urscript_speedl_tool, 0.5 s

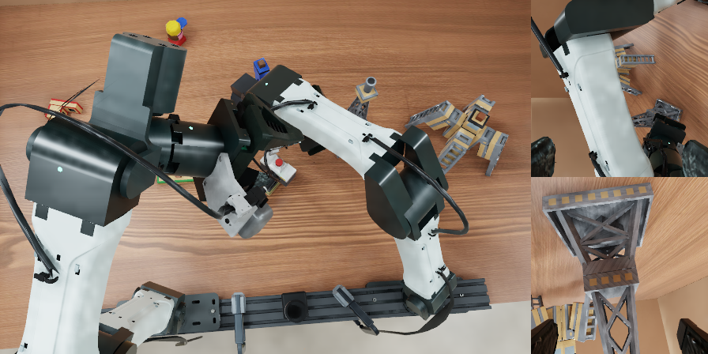R 122 760 363, 61 71 35, -33 -17 93, 72. L 8 466 174, 81 57 13, -48 78 -40, 67. Camera 883, -1 95 31, 100 1 0

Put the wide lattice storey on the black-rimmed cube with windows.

speedl(in_tool([0.007, -0.006, 0.033, 0.11, -0.03, -0.12]), a=5) # right
rq_move(61) # right
speedl(in_tool([0.000, 0.000, 0.000, 0.00, 0.00, 0.00]), a=5) # left
rq_move(73) # left
